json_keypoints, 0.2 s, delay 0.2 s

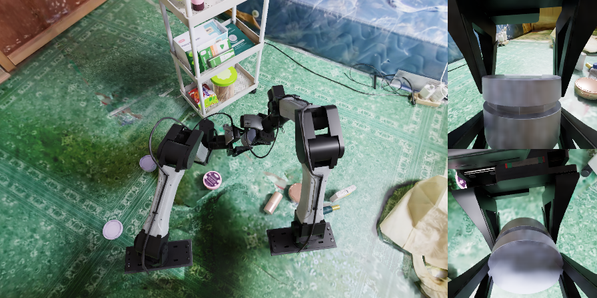R 397 -140 194, 10 48 -87, 99 -10 6, 64. L 400 -121 161, 2 -99 -11, -99 -1 -10, 64. Camera -114 14 1070, 47 -3 -88, -11 -99 -2
{"right": {"points": [384.4, -197.5, 298.9, 354.7, -135.9, 191.7, 438.3, -144.6, 196.6]}, "left": {"points": [397.7, -1.3, 174.9, 357.9, -120.8, 157.1, 441.9, -120.3, 165.8]}}

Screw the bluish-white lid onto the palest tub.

{"right": {"points": [381.9, -196.2, 293.0, 375.0, -124.8, 194.3, 407.6, -151.1, 182.6]}, "left": {"points": [396.2, -2.9, 175.5, 373.7, -121.9, 160.2, 417.5, -122.6, 165.0]}}
